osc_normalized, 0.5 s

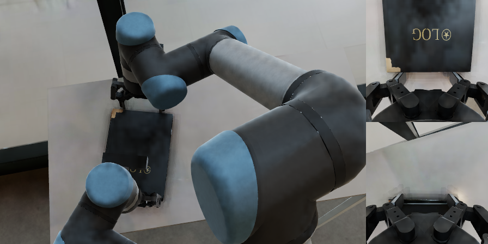R 577 79 22, -12 5 -99, -28 -96 -1, 85. L 351 145 15, 12 -4 -99, -28 -96 0, 85. Camera 100 70 1029, 38 -8 -92, -19 -98 0

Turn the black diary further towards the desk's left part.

[0.003, 0.183, -0.003, -0.009, -0.001, 0.274, -1.00, -0.031, -0.072, 0.000, 0.007, -0.002, 0.282, -1.00]
